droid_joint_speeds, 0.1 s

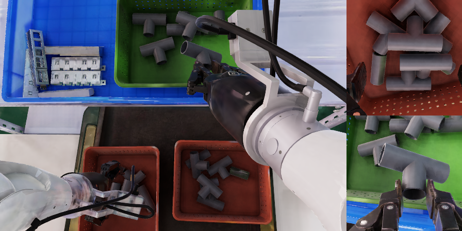R joints 119 -74 -82 70 -112 -62 145, 669 2 442, 63 30 -72, 19 -96 -23, 21. L joints -101 64 88 -56 96 76 -19, 447 208 161, 5 -9 -100, -98 20 -6, 88. Camera 455 18 896, 26 8 -96, 6 -100 -6

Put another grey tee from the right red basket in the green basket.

[-0.05, -0.03, -0.02, -0.06, -0.05, 0.08, -0.05, 1.00, 0.07, 0.01, 0.01, 0.02, 0.02, -0.06, 0.01, 0.07]
